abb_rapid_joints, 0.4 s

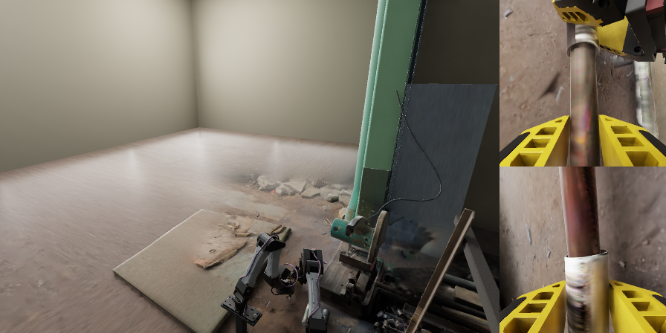R joints 29 150 102 -19 -20 27, 455 113 42, 17 48 -86, 14 -88 -46, 35. L joints -18 124 27 49 -2 -39, 343 93 52, 66 -18 -73, 21 -89 40, 26. Camera -830 -450 1262, 77 55 -31, 58 -81 0
T_ROB_R: MoveAbsJ [28.9,149.5,102.1,-18.5,-19.9,27.3], vmax, fine, tool0;
T_ROB_R: g_MoveTo 34.7;
T_ROB_L: MoveAbsJ [-18.4,123.8,27.0,49.3,-2.3,-38.6], vmax, fine, tool0;
T_ROB_L: g_MoveTo 26.0;

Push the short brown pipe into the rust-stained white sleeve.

T_ROB_R: MoveAbsJ [28.9,149.7,102.3,-18.8,-19.7,27.1], vmax, fine, tool0;
T_ROB_R: g_MoveTo 20.8;
T_ROB_L: MoveAbsJ [-15.7,119.2,32.3,34.4,2.1,-38.3], vmax, fine, tool0;
T_ROB_L: g_MoveTo 11.5;
